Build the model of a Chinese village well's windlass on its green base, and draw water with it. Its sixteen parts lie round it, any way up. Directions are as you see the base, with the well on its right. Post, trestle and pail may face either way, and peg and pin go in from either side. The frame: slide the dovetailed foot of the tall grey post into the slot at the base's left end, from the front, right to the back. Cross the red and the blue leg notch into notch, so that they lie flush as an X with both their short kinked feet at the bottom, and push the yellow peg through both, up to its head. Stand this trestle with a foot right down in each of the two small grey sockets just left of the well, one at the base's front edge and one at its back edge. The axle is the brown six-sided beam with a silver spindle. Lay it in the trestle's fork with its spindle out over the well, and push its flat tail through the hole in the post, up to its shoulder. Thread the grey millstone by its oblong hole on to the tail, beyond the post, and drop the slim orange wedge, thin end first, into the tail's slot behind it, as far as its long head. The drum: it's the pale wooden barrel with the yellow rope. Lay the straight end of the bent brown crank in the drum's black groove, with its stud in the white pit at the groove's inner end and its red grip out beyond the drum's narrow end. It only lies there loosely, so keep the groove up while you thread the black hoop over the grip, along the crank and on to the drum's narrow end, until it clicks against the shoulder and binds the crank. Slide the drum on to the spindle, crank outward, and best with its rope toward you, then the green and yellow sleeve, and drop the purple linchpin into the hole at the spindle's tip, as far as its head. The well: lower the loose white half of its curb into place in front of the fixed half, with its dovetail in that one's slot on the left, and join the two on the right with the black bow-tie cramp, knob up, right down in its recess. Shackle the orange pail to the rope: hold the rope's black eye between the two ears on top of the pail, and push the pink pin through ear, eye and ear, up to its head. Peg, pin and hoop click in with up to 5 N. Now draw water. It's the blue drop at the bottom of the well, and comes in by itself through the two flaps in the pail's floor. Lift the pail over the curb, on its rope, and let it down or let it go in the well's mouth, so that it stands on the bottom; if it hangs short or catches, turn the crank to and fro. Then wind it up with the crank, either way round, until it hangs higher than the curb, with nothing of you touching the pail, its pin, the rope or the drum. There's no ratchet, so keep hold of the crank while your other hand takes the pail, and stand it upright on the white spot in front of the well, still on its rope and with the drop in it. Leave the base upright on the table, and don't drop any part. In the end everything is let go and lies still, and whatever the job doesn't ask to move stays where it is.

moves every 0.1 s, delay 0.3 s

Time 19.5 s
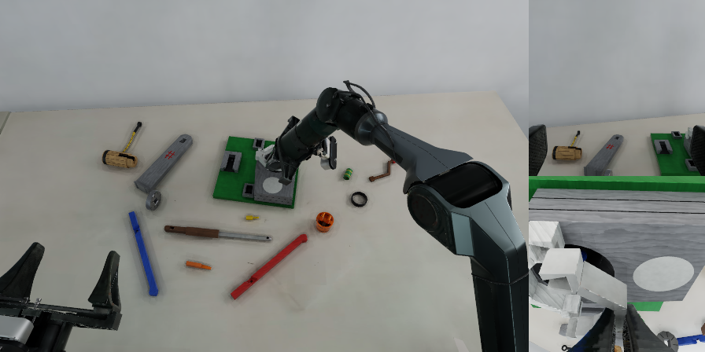C556 R502660366451587507486500401007 L436611297510495599599504490100

R501517499
R501517499
R502516498497501500494
R502516497497501500494
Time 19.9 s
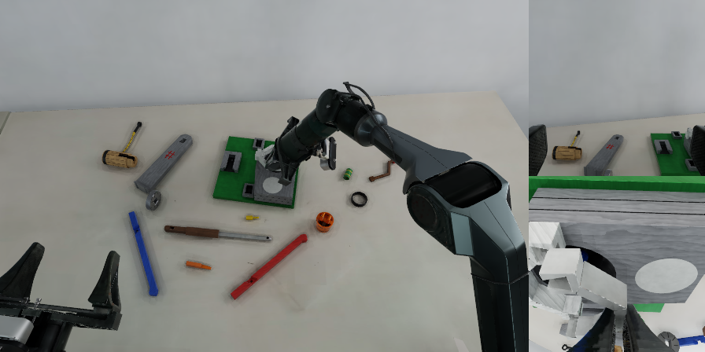C556 R502660366451587508486501401007 L436611297510495599599504490100

R502517497497501499494
R503517497496501499494
R503516496496501499494
R503516496496501499494
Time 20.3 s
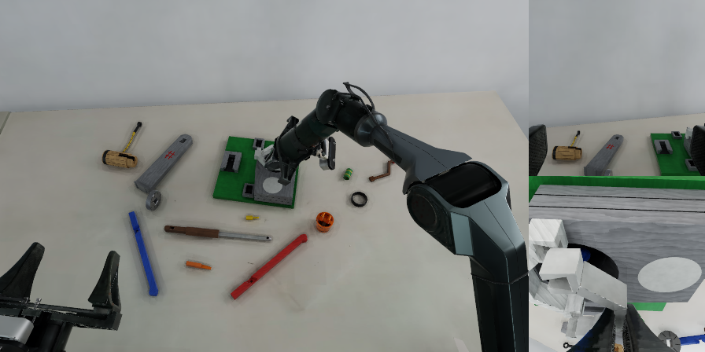C556 R502660367450586509486502401007 L436611297510495599599504490100

R500500500500500500494
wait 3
R502502497499500500494
R504503495498500499494
R505504493497500499494
R507504490495500499494
R507504490495500499494
R505506490496501499494
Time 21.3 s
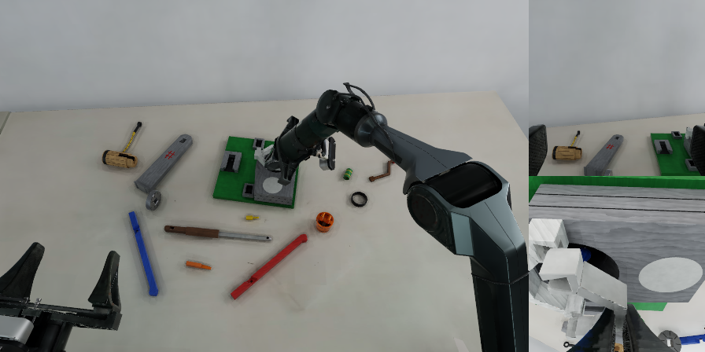C556 R501661367450586509486502401007 L436611297510495599599504490100

R504507490496501499494
R503509490496501499494
R502511490495500499494
R503512492495500499494
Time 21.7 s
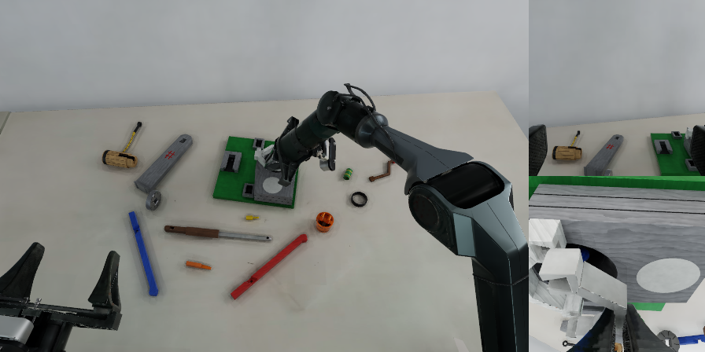C556 R502661366450586509486503401007 L436611297510495599599504490100

R505512493495500498494
R506512493495500498494
R507512493495500499494
R508511493495500499494
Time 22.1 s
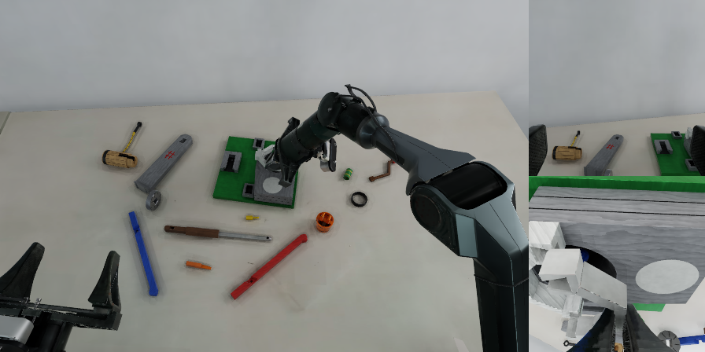C556 R502661366450586510486503401007 L436611297510495599599504490100

R509511492495501499494
R507511490495501498494
R505512488495501498494
R503512488494501498494
R501512489494500498494
R499509492495500498494
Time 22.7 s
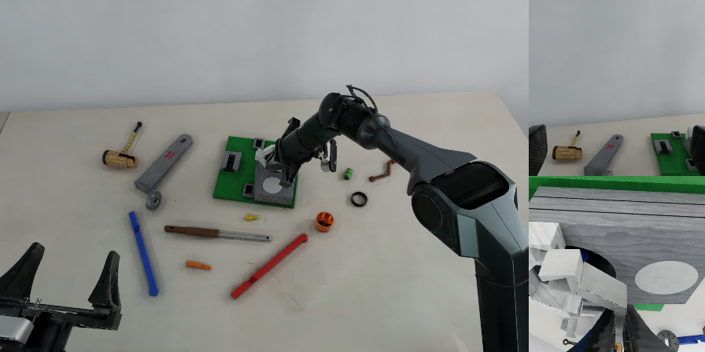C556 R502661366449586510486504401007 L436611297510495599599504490100

R500508494495500498494
R502508497495500498494
R504508499496500498494
R504509499497500498494
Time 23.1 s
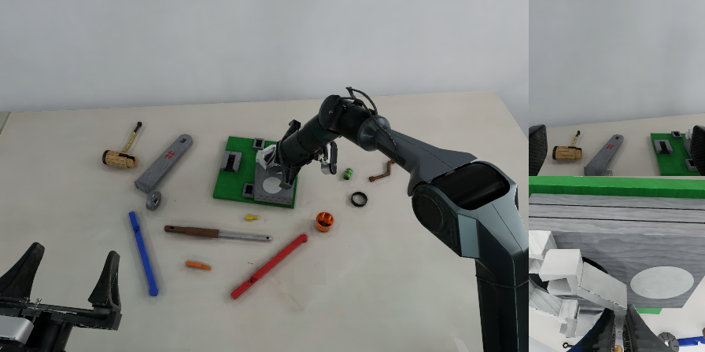C556 R502662365450586510485502401007 L436611297510495599599504490100

R506507498497500499494
R508506497
R507506494
R508506491497500498494
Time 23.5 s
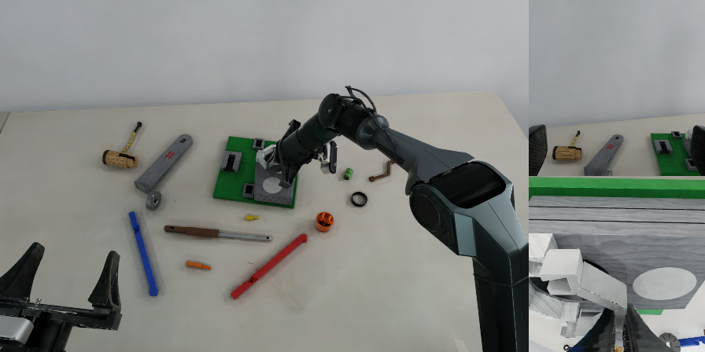C556 R502662366450586509485501401007 L436611297510495599599504490100

R505507489497500498494
R503506488497499498494
R503506487496499498494
R500506488495498498494
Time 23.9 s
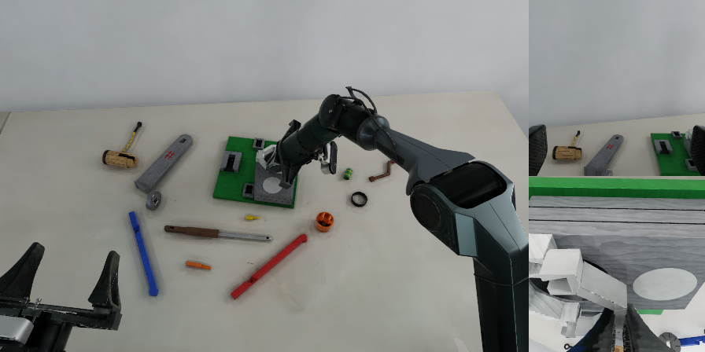C556 R502662366449586509484502401007 L436611297510495599599504490100

R498506488495498498494
R499506492495498498494
R501506495495499498494
R501506498495498498494
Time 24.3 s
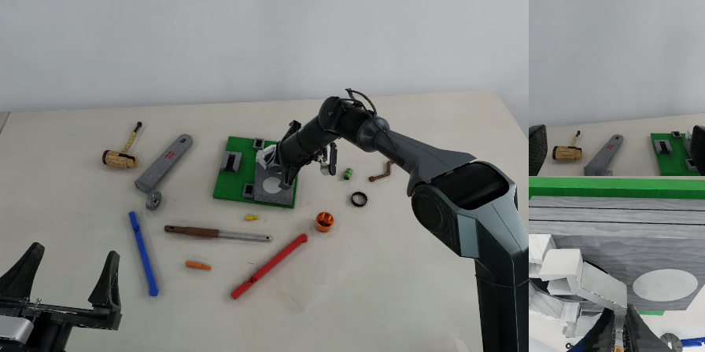C556 R502662366450586511484503401007 L436611297510495599599504490100

R502506500496499498494
R502502501497499499494
R501498500
R501498499
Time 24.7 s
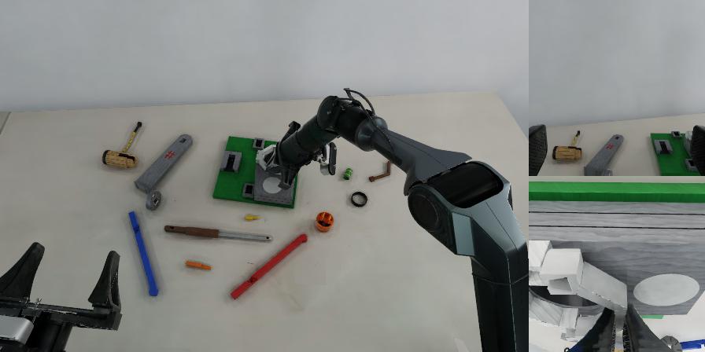C556 R502664366450586508484500401007 L436611297510495599599504490100

R501498499
R500498499
R501498499
R501498499
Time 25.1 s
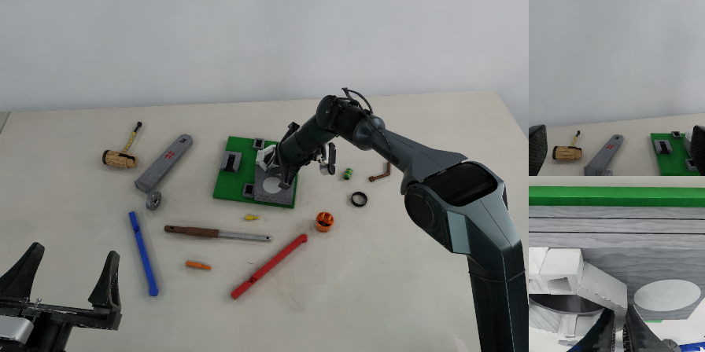C556 R502664366451587507485499401007 L436611297510495599599504490100

R500498499
R500498499
hold
hold
hold
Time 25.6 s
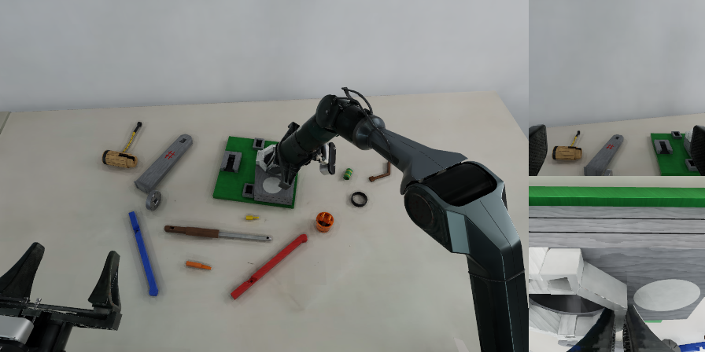C556 R502664366451587506485499401007 L436611297510495599599504490100

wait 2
R500500499
R500502499
R500502499500500500514
R501502499500500500509
R501502500500500500505
R500501502
R500501503
R500501503
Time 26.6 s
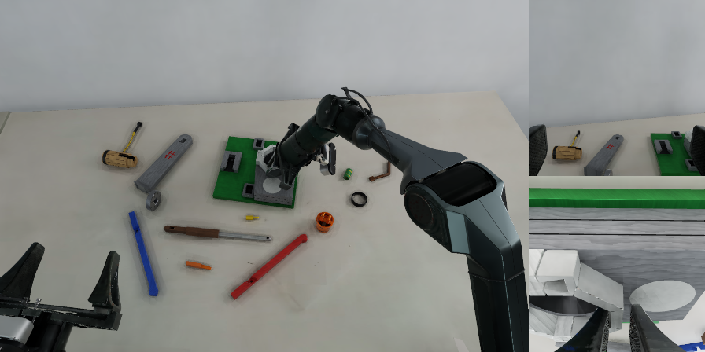C556 R502665365451587505486497401016 L436611297510495599599504490100

R505491502
R511482500
R522470502503500498500
R530461504505498495500
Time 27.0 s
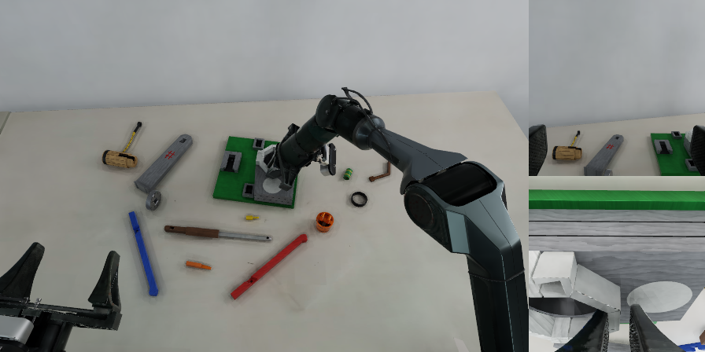C556 R503665365451587504486497401016 L436611297510495599599504490100

R538470508507496491500
R542483512509494488500
R539492513510494488500
R540498514510492487506
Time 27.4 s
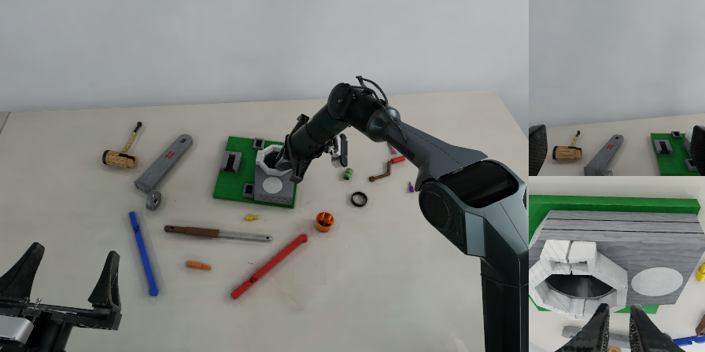C556 R509657366454588506487500401016 L436611297510495599599504490100

R541501515510492487506
R537503512509492488500
R538505512509492487500
R540505514510491486500
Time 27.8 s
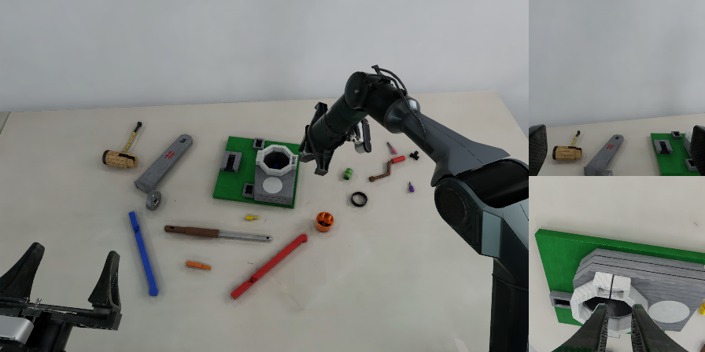C556 R522655370465593512495511401020 L436611297510495599599504490100

R534503513509492487500
R537503513509491486500
R540503513509489485500
R534501512508490488500
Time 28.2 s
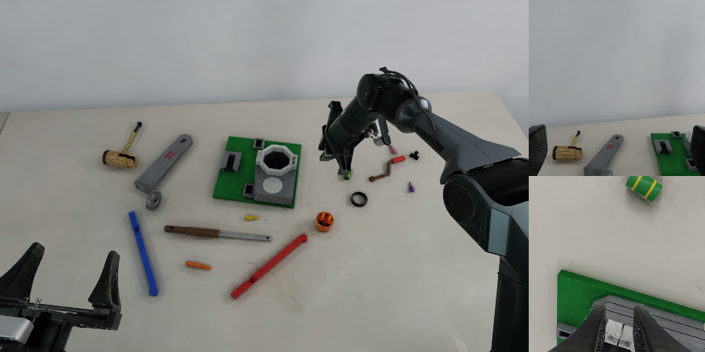C556 R534658373477596517506518402021 L436611297510495599599504490100

R536500512507490487500
R539500512507489485500
R533499510506490487500
R536499510506489486500
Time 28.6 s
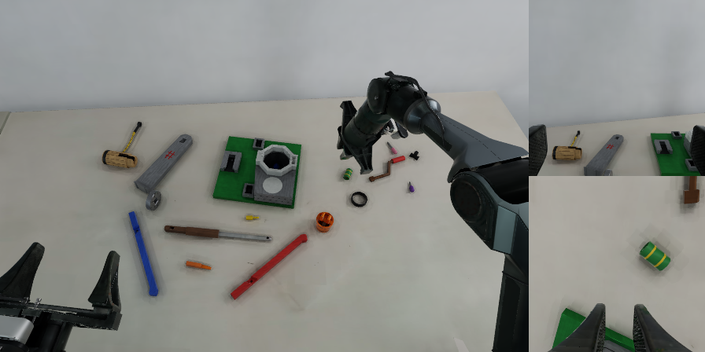C556 R546660376489597521520523405021 L436611297510495599599504490100

R539498510506488485500
R531497509506490488500
R534496509505488487500
R538496510505487485500
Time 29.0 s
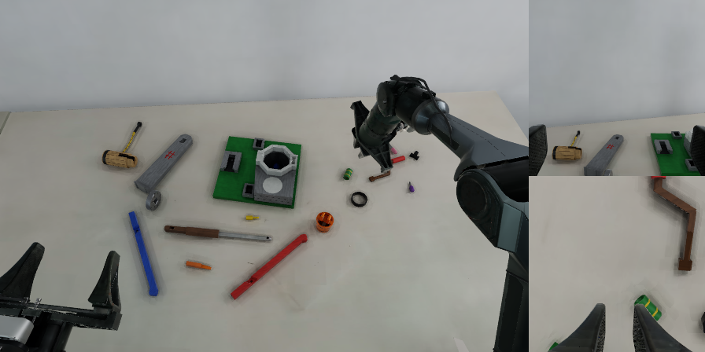C556 R559662379502597526536523410021 L436611297510495599599504490100

R530495508504489488500
R533495508504488486500
R536495508503486484500
R541496509502484482500
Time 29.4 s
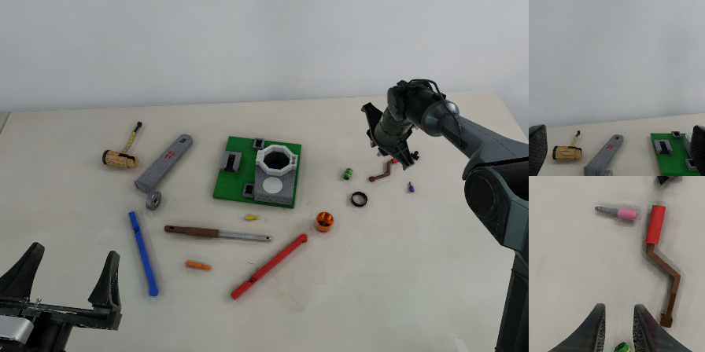C556 R568663381511595529548520415021 L436611297510495599599504490100

R543498508502484482500
R531498507502488487500
R525501507501489489500
R521502507501490490500
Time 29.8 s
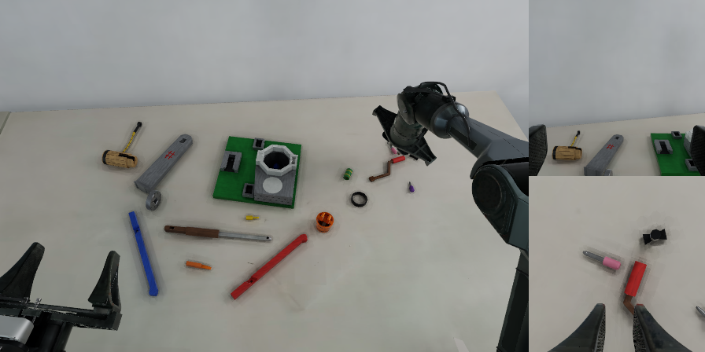C556 R580663383522592533563512423021 L436611297510495599599504490100

R519505507501490490500
R516506505500492492500
R512509505500494495500
R508510504500495497500
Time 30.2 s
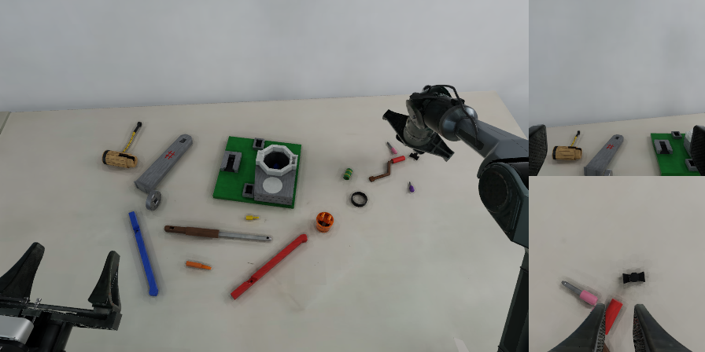C556 R589663384530588536572504431021 L436611297510495599599504490100

R505510504501496498500
R505510504501497498500
R504509504501497498500
R505509504501497498500
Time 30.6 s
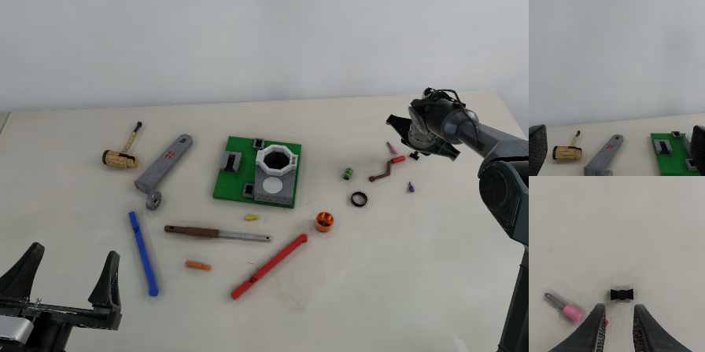C556 R592666385532587537576500435021 L436611297510495599599504490100

R504508504
R503505504
R502503503
R501501503
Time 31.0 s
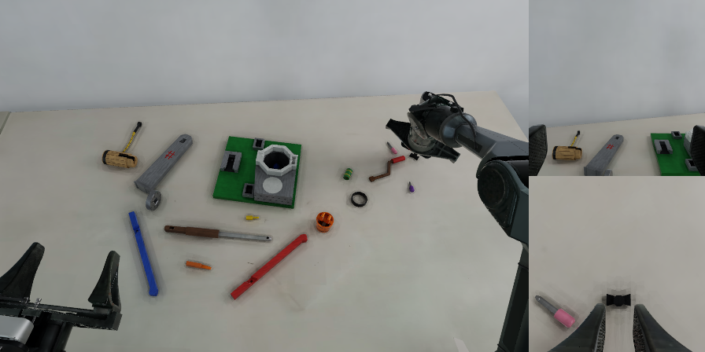C556 R593668386533586538578498437021 L436611297510495599599504490100

R501501503
R500501503
R500501502
hold
